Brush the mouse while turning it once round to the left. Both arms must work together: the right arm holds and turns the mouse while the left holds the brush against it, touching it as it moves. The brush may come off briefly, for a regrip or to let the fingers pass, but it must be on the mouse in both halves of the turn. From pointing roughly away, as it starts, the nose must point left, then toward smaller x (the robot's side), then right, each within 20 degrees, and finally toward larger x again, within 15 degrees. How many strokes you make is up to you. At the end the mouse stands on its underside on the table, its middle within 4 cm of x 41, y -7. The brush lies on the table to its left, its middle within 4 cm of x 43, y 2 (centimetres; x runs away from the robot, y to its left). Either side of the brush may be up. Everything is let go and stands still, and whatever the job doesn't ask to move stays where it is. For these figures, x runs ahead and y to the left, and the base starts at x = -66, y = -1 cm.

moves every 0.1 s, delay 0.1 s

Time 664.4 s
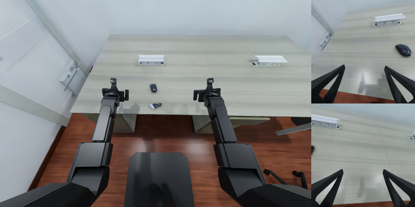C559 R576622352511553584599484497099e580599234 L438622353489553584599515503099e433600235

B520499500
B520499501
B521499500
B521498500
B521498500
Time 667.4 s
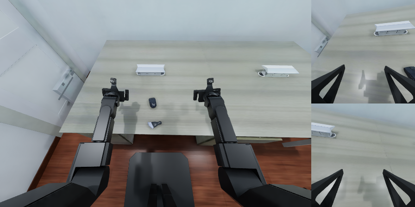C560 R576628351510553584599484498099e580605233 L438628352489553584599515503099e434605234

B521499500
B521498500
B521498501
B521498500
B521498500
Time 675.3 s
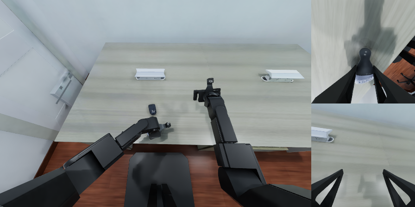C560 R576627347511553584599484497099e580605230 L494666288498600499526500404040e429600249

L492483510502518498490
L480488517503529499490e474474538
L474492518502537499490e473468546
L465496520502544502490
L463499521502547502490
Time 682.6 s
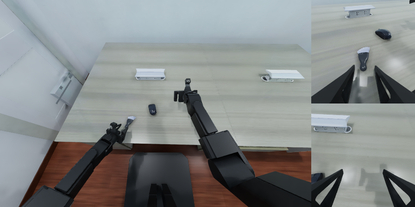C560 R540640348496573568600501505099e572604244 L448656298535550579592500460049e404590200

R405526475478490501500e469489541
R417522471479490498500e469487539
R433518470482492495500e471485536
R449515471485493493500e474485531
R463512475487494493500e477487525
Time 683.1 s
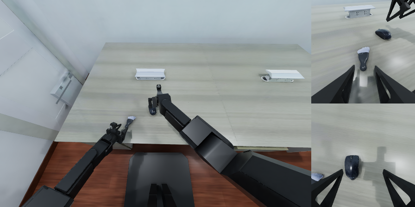C560 R501651335489593536598505517099e559599262 L448656298535550579592500460049e404590200

R475509481491496494500e482489518
R486505490495498495500e488493512
R493502496498499498500e494496506
R497500500
R498499501
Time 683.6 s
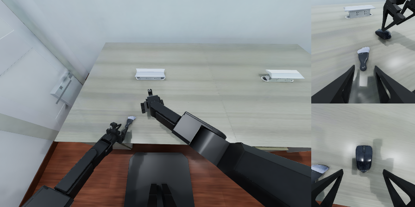C560 R493654328495597525598500520099e553595269 L448656298535550579592500460049e404590200

R498499501
R498499501
R498499501
R498499501
hold
hold
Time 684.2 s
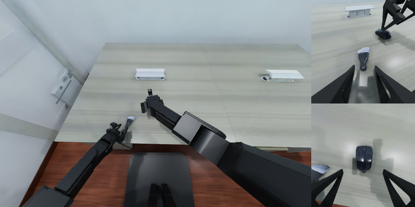C560 R493654328495597525598500521099e553595269 L448656298535550579592500460049e404590200

hold
hold
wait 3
R501505500500500499485 L500504503
R502509500500500499485 L500508507499499500500
R503518498499500499492 L501516512499497500500
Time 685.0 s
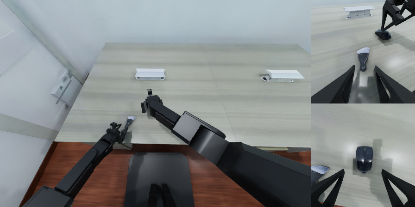C560 R492655329495597525598500520088e552595269 L448656298535550580592500460049e405591201

R503524498 L502522518499497500500
R503528496 L503525518
R503528496 L502525516
R504522497 L499519510
R504516496e499497504 L499513506
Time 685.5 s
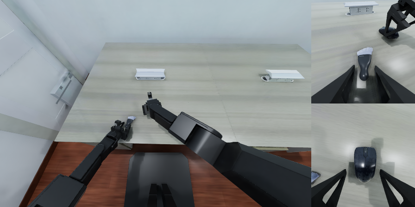C560 R492664329495596526598499521083e549594269 L450664304533550581593499463049e410595207

R503508497e502498504 L499507502
R505502501 L499504502
R506501503 L500502504
R506501503 L500502504
R506501502 L500501504
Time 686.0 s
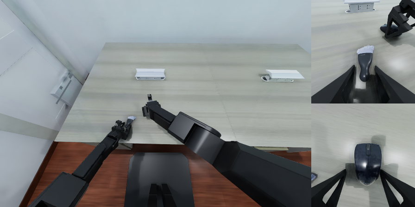C560 R491667327494597524598501521083e548594270 L450666304532550580593499463049e410596208

R505501502 L500501503
R503501501 L500501502
R503501501
R503500501
R503501500
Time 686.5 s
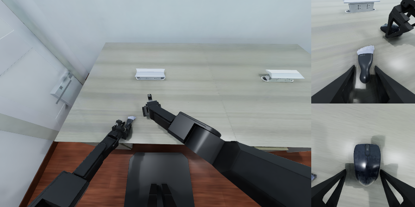C560 R492667328495597524598500521083e548594270 L450667305532551580593499463049e411596209

R502501500
hold
hold
hold
R501500500500500500460
R500500500500500500460 L500501500
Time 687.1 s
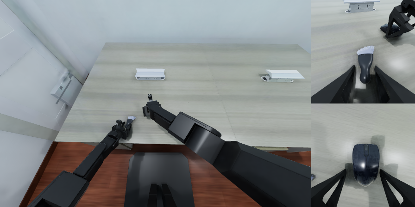C560 R492667328495597524598500521077e548594270 L450667305532550580593499463049e411596209

R500500500500500500470 L501502499
R499500499500500500489 L501502499501500501500
R499495499500500501489 L501502499
R500490498500500500489
R509484492 L499501499500499500460
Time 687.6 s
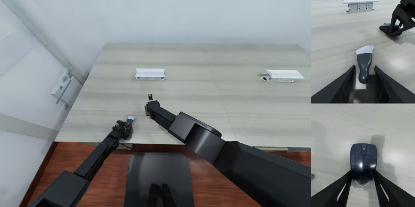C560 R493667328496597524598499520052e550594269 L450667305532550580593500462049e411596209

R515481483e534506492 L499500500500499500460
R527490469501498502490e547510481 L500500499500500500465
R533498462501496502490 L499500500500500500472
R538504454500496502490 L500496499500500500472
R540505451500497502490 L501492500500501500472
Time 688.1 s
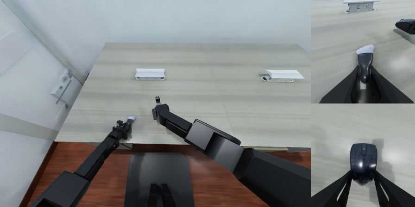C560 R507663317496597525598498521052e568597262 L450667305532550580593500463029e411596210

R541504454500497502490 L512487500499509500490
R539504456501497502490 L524482502500518500490
R531502465501498502490 L537484506500529501490
R523501469 L545487514501536502490
R510498484 L553493517501540503490
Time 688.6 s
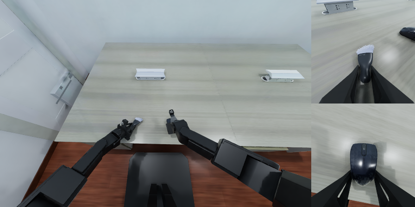C560 R528667297496597525597498525052e589599245 L464663303556552565577498436029e408594218

R502497493 L554502512500542504490
R497498498 L554506508499542504490
R497498498 L553507511499540504490
R498499498 L556505511499533502490
R498499498 L552506509499527502490
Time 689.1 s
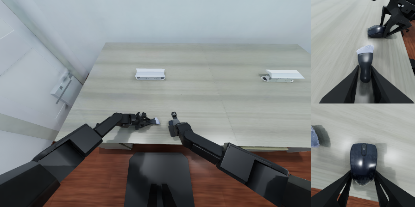C560 R531667294495596526597498525052e593598242 L493662308583555511512502401029e413591254

R498499497 L534509502498517503490
R498499498 L521510500498508503490
R499500498 L510507499499503501490
R495499499 L506506499
R496499499 L506501501
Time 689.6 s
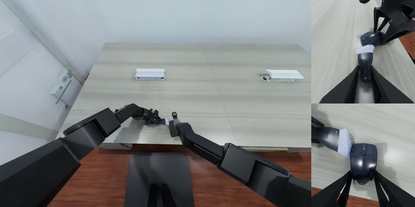C560 R531667294495597525597499524052e593598242 L507665309582557491489500401029e429588272

R496499500 L506499502
R497499499 L506498501
R498499499 L506498500
R498499500 L506497500
R498499500 L506497500
L505498500
L505498500
L504498500
R498500500 L504498500
R498499500 L503498500
R498500500 L503499500
R498500500500496501490 L502499499
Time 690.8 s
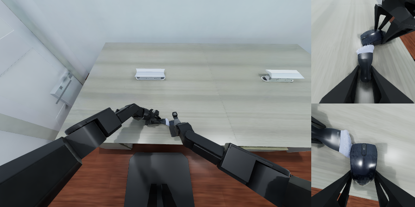C560 R532667294495597525597499524052e594598242 L507666309581557491489500401029e430588273

R499500500500493501490 L501498498
R500499500500487500490 L499498496500499500490
R500499500500481500490 L497498495500498500490
R500499501500474500490 L493497491500497498490
R499500500500469500490 L490498487499496498490
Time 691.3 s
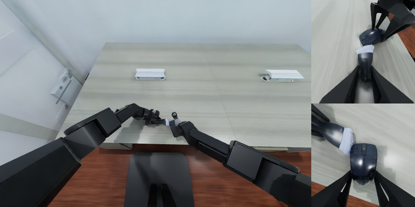C560 R533666294489597523590500543052e599594245 L507666308580559491489500401029e428588272

R500501500500468500490 L491499486500495498490
R502502502500469499490 L494498488500496498490
R502503502500469499490 L496497487500496498490
R500503502500469499490 L497497488500496498490
R500503502500469499490 L498497487500495498490
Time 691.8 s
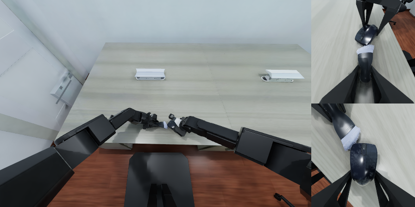C560 R535666296478597514554500584052e606583257 L503666303581559495494500400029e423591264

R499503502500469500490 L500497488500495498490
R499503502500469500490 L502497489501496498490
R498504502499469499490 L504497491500496498490
R496504502499469499490 L504496493500495498490
R494504507501470499490 L504496492500495498490
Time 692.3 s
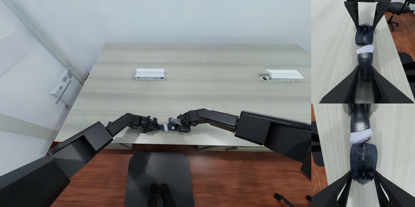C560 R536665298474597500501500600052e605574272 L504666298581559500500500400029e420593257

R493504507500471500490 L505497490500496498490
R492504505499471500490 L506496490500497498490
R491504505500470499490 L504496492500496498490
R489502505500470500490 L502496493500495498490
R488502503500470500490 L501496494500495498490
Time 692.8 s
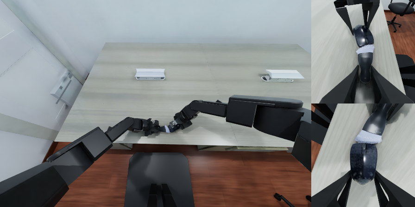C560 R536666301478597487449500586052e595566286 L506666294581559504505500400029e420595252

R488501502500470500490 L500496495500496498490
R487501501499469500490 L499496496501496498490
R486501500499469500490 L499496496501495499490
R485501500499469501490 L499496497501494499490
R485501499499469501490 L500496496501495499490
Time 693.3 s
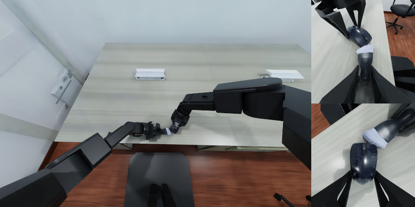C560 R535666304489597478412501548052e581559298 L508666290581558508510500400029e419597246

R485501498499470501490 L503496497501495499490
R486501499500471501490e474498506 L504496496500495499490
R488501499500477501490e484503501 L502495496500496498490
R488501497499483502490 L499495493500497498490
R489503497499488502490 L486496490
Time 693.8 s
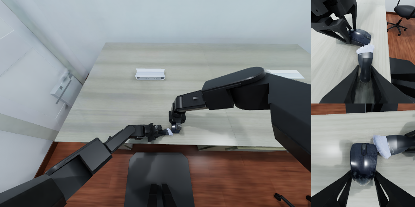C560 R532666304501597475400502503052e570556302 L510666288580558513515501401029e419599242

R489504499500492501490 L474494490
R492503503501496501490e503512494 L468493493
R497503506e509514492 L465497492
R498503502500504502534 L473502490
R508502507501503499534 L482505490
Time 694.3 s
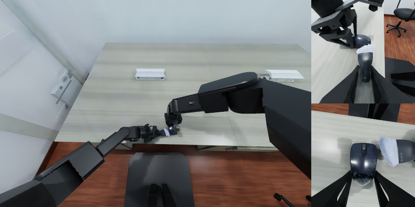C560 R526667301501596473400499491055e568559301 L504662286582556515517502401029e414597238

R510500510502502499525 L488504493
R508499510502502499506e511503497 L489504494
R508488507e516498498 L489504494
R503478501 L489504494
R499470497500501501500 L489504494
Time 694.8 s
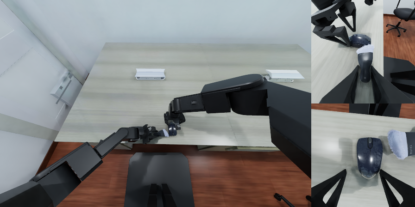C560 R530665303503597474400501494083e572559300 L502662286582556515517502401029e412596237

R496465503502502502500 L490504495
R496474504504510502500 L493503498
R498486499505517501500 L497501499
R498495495506528501500
R497501489505536500500
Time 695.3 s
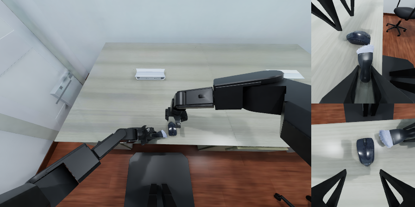C560 R529653304500598482401502513083e581558297 L500663285581557514517501401029e411596236

R497502490506543500500
R495500493507548499500
R496499493506552499500e491589403
R494500491505558498500e465586395
R492502489502562498500e449574398 L500500501
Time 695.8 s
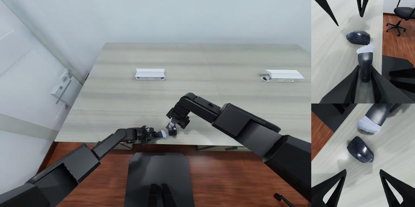C560 R530653303498600499431499573083e589585270 L500663284581557514517501401029e411596236

R501507485498566498500e455554411
R505510481494564501500e467534428 L500500510500503500490
R500507482496552504500 L500500518500505500490
R496498494502547505500 L498501536501508501490
R491495496504548508500 L498500547502510501490
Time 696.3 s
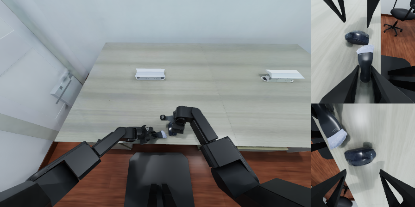C560 R531655298501600500526500597083e573606235 L499663286583556509512498401029e412595240

R491498491504548509500e471508454 L500501551502511502490
R493499490505547509500e471504455 L502503547501512502490
R496499492508544506500 L500505541501511503490
R493498493508545507500 L499505538501509503490
R490504491507537506500e466497470 L498504526500506503490
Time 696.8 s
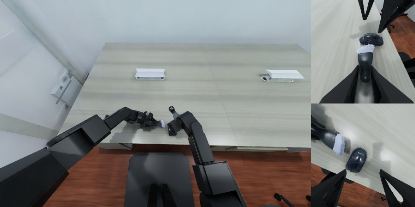C560 R531654296495599515591498542083e559608214 L499662305584555494492501400029e419589264

R492509494506530504500e480497481 L498504517500503503490
R497514494504517500500 L499503508
R496518493501511500500 L500503505
R491516492499505502500e506500501 L503500506
R493513493498501501500e517502505 L503499506
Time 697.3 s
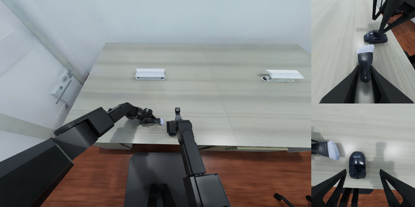C560 R531657296500596528600499503083e549607206 L498663309582556491489499401029e423586272

R498508496499497498500 L503499506
R502506498 L503498506
R500504499 L503498506
R499504499 L502499503
R499504499
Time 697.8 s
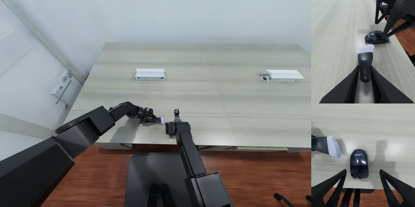C560 R529659294499596527600501501083e553608206 L499663311582556490488500401029e424585273

R499503499
R499502500
hold
hold
hold
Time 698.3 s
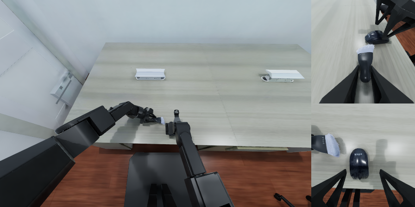C560 R529660294499597526600500501083e553608206 L499663311582556490488500401029e424585273

hold
R497500498500498500500
R494500496499497501500
R494505494499497500500
R494510492499497500500e517501504
R496517493e521501507
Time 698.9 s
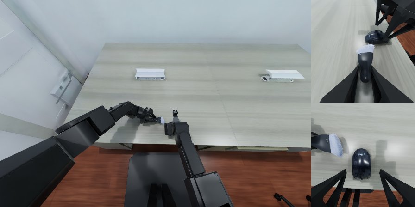C560 R527660293498597526600501504083e553608207 L499663311582556490488500401029e424585273

R502522495499497499500
R505516499
R503511497
R502505499499500500460e510500505
R502503499499500500460e510500505
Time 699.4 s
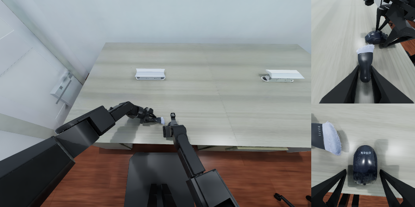C560 R526667292498597525600501506077e558608209 L499663311582556490488500401029e424585273

R503501500500499499470
R502501499500500500486
R501501499500500500486
R501501498499500500486
R501501498
R501501499
R503499501500498500490 L501500500
R505498503500497500490
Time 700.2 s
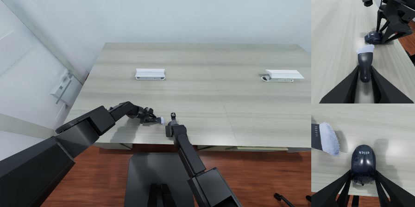C560 R526667292498597525600500507055e560608210 L499663311582557490488500401029e424585273

R508497506500496500490 L508501500
R510497509500495500490e519499512 L514501500
R508497508501497500490e517499511 L521501500499501500490
R506498506 L522501501
R498498502 L520501502
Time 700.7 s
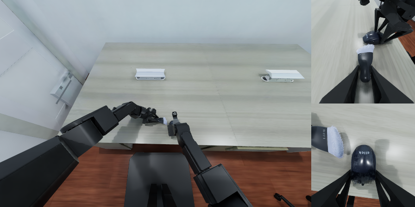C560 R530667294496597524599500513055e566608213 L504663311582557490487500401029e427586274

R497498502 L516502501
R498498502 L509502500
R497497503 L505501500
R497498502 L505500499
R498498502 L505499499
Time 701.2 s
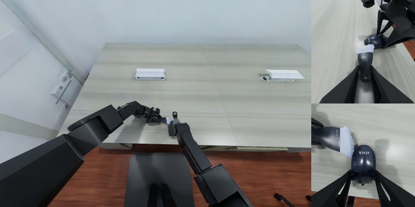C560 R530667294497597524599500512055e567608213 L508664311581558490488500401029e432587275

R499499502 L505499499
R499498502 L505499499
R499499501 L505499499
L505499498
L504499498
L504499498
L503499498
L503500498
L502500498
L502500498
R499499501500497500490 L501500498
R499499502500494500490
R499498505500487500490 L499500498
R498498506501482500490 L496500498499499500490
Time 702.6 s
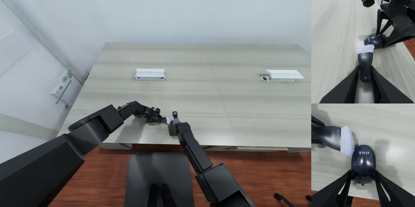C560 R531667294495597524598500518055e569607215 L509664312581558490488500401029e432587275

R497498509501476500490 L492500498500498500490
R494498510501471500490 L489499497500497499490
R495498512501469500490 L488499495500496499490
R496499511500469500490 L490501492499496499490
R496500511500469500490 L493501492499496498490
